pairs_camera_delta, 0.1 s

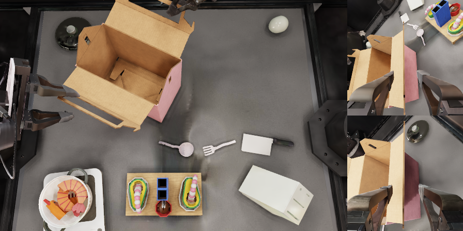R 4 -237 554, -76 24 60, 38 -58 72, 39. L -205 -23 503, 78 6 62, -38 84 39, 39. Camera 698, -1 -24 -97

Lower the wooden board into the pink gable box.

R: position x=-1 y=-3 z=-4 rotation rx=-0.2 ry=-0.3 rz=+0.2 grip=+1 | L: grip=+1
